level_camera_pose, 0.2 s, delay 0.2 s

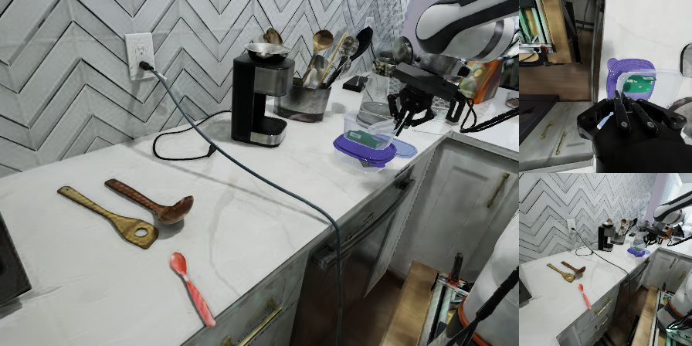R 401 341 811, -15 99 8, -77 -17 62, 7. Camera 471, 4 53 85, 100 -7 0
R600585453485599508423483562007

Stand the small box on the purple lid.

R601589453487599510423483562003
